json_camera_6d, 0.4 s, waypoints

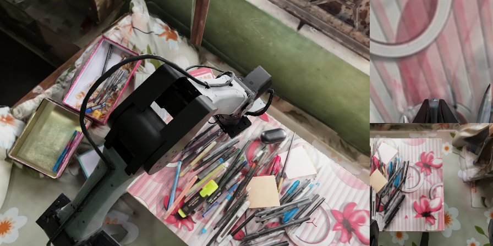R 346 243 291, 28 -4 96, 78 59 -21, 98. L 123 5 805, 9 27 96, 56 78 -28, 10. Camera 774, 0 -34 -94
{"right": {"position": [0.346, 0.243, 0.291], "rotation": [0.555, -0.810, -0.192, 0.784, 0.586, -0.207], "gripper": 0.098}, "left": {"position": [0.123, 0.005, 0.805], "rotation": [0.821, -0.565, 0.081, 0.563, 0.779, -0.276], "gripper": 0.010}}

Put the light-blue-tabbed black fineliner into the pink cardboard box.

{"right": {"position": [0.346, 0.243, 0.291], "rotation": [0.554, -0.810, -0.192, 0.784, 0.586, -0.206], "gripper": 0.098}, "left": {"position": [0.121, 0.006, 0.804], "rotation": [0.825, -0.559, 0.081, 0.558, 0.782, -0.277], "gripper": 0.000}}
